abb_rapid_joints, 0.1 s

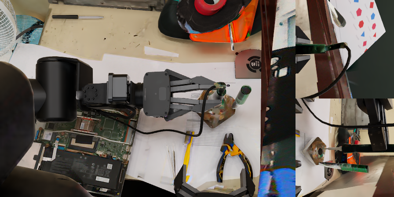R joints 61 -21 6 -115 -9 -27 -9, 199 -231 114, 95 13 -27, 13 -99 -2, 107. L joints -37 24 -86 -94 21 -20 -1, 293 -206 238, 15 -98 9, -95 -17 -26, 20. Camera 40 -192 879, 33 14 -93, 21 -98 -8
T_ROB_R: MoveAbsJ [60.6,-21.3,6.4,-114.6,-9.4,-27.0,-8.9], vmax, fine, tool0;
T_ROB_R: g_MoveTo 106.6;
T_ROB_L: MoveAbsJ [-37.5,24.4,-85.6,-93.6,20.6,-20.5,-1.2], vmax, fine, tool0;
T_ROB_L: g_MoveTo 20.0;

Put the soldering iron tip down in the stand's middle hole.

T_ROB_L: MoveAbsJ [-37.0,23.1,-85.6,-91.3,19.8,-22.1,-1.2], vmax, fine, tool0;
T_ROB_L: g_MoveTo 0.0;
